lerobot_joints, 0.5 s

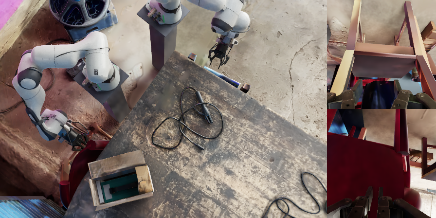R joints 44 -79 -152 -116 37 150 4, 139 -647 -214, 85 7 -53, -19 97 -18, 15. L joints 10 82 17 -104 -97 111 4, 372 311 -286, 24 -74 -62, 95 31 0, 57. Camera 671 -555 2015, -15 18 -97, 75 66 0
{"right_j1.pos": 44.1, "right_j2.pos": -79.5, "right_j3.pos": -152.0, "right_j4.pos": -116.3, "right_j5.pos": 37.2, "right_j6.pos": 149.8, "right_j7.pos": 3.6, "right_grip.pos": 17, "left_j1.pos": 9.6, "left_j2.pos": 81.9, "left_j3.pos": 16.6, "left_j4.pos": -104.4, "left_j5.pos": -97.1, "left_j6.pos": 110.6, "left_j7.pos": 4.4, "left_grip.pos": 65}

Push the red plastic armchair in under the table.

{"right_j1.pos": 52.2, "right_j2.pos": -86.1, "right_j3.pos": -152.0, "right_j4.pos": -109.2, "right_j5.pos": 37.6, "right_j6.pos": 153.9, "right_j7.pos": 16.6, "right_grip.pos": 12, "left_j1.pos": 9.6, "left_j2.pos": 81.9, "left_j3.pos": 16.6, "left_j4.pos": -104.4, "left_j5.pos": -97.1, "left_j6.pos": 110.6, "left_j7.pos": 4.4, "left_grip.pos": 65}
